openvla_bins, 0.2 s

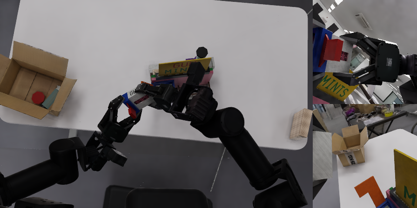R -38 -26 1149, -74 -11 66, 51 54 67, 65. L -80 -1 1162, 56 -83 -4, 68 43 60, 69. Camera 1420, 0 -23 -97

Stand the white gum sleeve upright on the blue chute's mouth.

128 128 128 128 128 128 56 129 128 128 128 128 128 211
